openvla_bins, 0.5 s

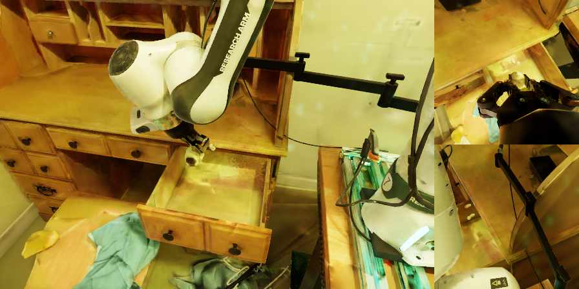R -56 5 722, 30 43 85, 79 39 -47, 33. Camera 509, 0 -79 -61

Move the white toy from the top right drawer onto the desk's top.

125 87 158 129 170 159 1
